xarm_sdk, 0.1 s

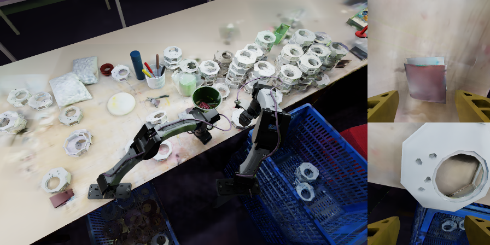R 331 -402 87, 0 1 -100, 65 -76 -1, 65. L 270 -149 28, 13 -14 -98, -77 -64 -1, 59. Camera -183 -30 979, 50 -2 -87, -4 -100 1
right.set_servo_cartesian([330.9, -401.7, 87.3, -179.6, -0.1, 40.3])
right.set_gripper_position(589)
left.set_servo_cartesian([269.6, -148.9, 28.2, -179.2, -11.2, -50.5])
left.set_gripper_position(528)

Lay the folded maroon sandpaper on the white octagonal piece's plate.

right.set_servo_cartesian([331.0, -401.6, 87.4, -179.6, -0.2, 40.3])
right.set_gripper_position(597)
left.set_servo_cartesian([273.8, -151.0, 65.1, -179.6, -13.8, -50.4])
left.set_gripper_position(537)
